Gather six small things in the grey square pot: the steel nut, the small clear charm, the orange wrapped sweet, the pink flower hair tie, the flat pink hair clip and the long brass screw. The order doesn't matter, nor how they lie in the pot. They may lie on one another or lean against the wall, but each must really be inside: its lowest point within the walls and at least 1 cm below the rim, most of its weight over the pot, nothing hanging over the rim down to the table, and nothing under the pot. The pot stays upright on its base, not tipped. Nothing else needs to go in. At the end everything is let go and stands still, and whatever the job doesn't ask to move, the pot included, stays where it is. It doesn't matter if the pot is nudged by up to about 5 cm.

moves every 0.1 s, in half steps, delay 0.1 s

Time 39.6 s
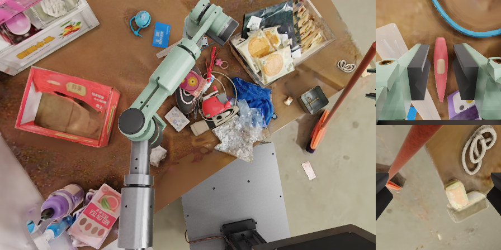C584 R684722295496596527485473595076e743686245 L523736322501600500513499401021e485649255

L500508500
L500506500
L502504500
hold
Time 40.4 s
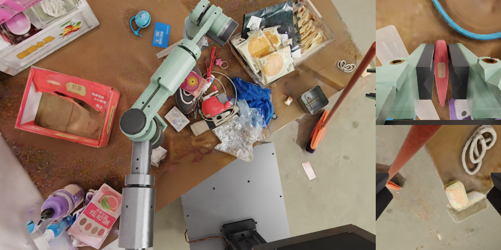C584 R684722295496596527485473595076e743686245 L523737322501600500513500401012e486650255

L500500500500500500495
L500500500500500500495
L500488500
L500476500
L500474500
L500472500
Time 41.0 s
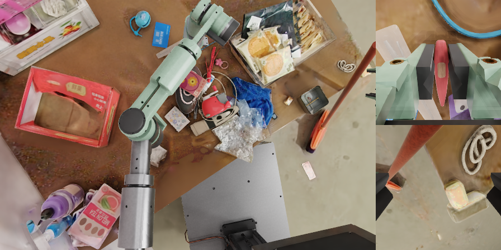C584 R684722295496596527485473595076e743686245 L523734322500600500513500401012e485648255

L500472500
L500472500
L500472500
L498472500
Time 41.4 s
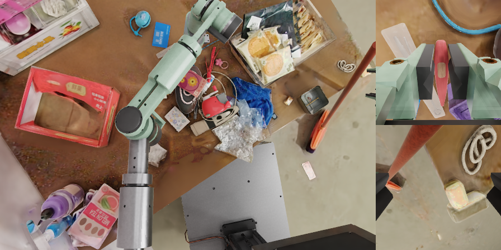C584 R684722295496596527485473595076e743686245 L523728322500600500513500401012e484646256

L500472500
L500472502
L500484502
hold
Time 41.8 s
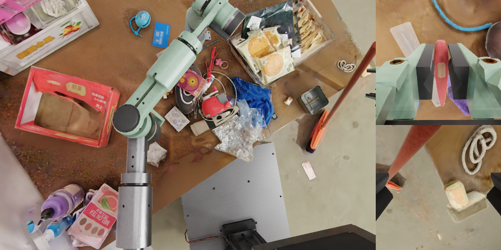C584 R684722295496596527485473595076e743686245 L523723323500600500513500401012e483643257

hold
hold
L523486506504500499490e506492503
L585446523516506491490e513474506
L657396533528512478490e522450512
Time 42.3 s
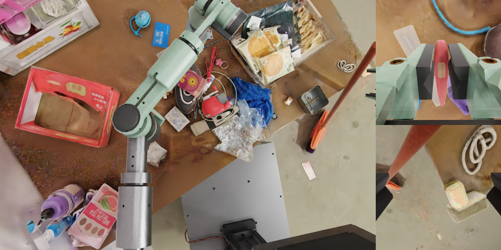C584 R684722295496596527485473595076e743686245 L530718325503600505512504401012e485639258

L714358518533516471490e530432513
L738338482532522467490e536422512
L737340443528524466490e533420508
L704364413521522469490e530426503
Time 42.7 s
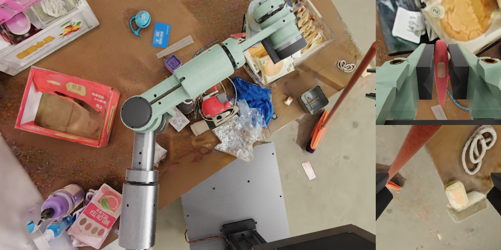C584 R684722295496596527485473595076e743686245 L579686322529592525503525403012e491626260

L650400408512520478490e522442500
L586442436506514487490e514462498
L533478475503506494490e504486499
L505496497
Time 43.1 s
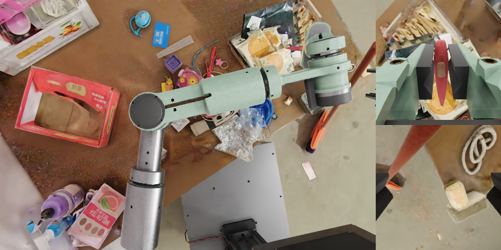C584 R684722295496596527485473595076e743686245 L602672308543586527496531405012e495617260

hold
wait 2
L515522492496500497490e508512499
L556576467488496490490e521548497
L599632434477494480490e536590492
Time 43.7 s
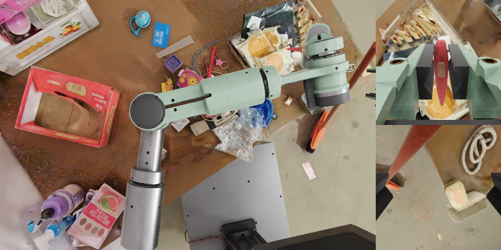C584 R684722295496596527485473595076e743686245 L606678306545586524499528404012e497623259

L623662399468494472490e541616483
L624658381464492472490e543618473
L605626386470494477490e538598470
L568576420480496484490e524564478
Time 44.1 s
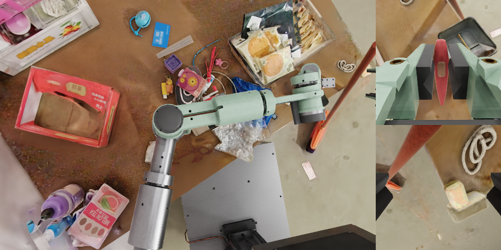C584 R684722295496596527485473595076e743686245 L631710282561579507507503400012e504642256

L526530466491498492490e508528489
L505506495
hold
hold
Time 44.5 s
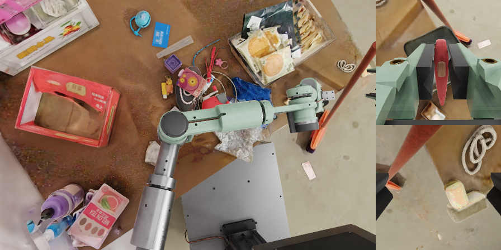C584 R684722295496596527485473595076e743686245 L635714278563577505508499400012e507648253

hold
L510504500
L520508499500502502490
L525508498
L524508500
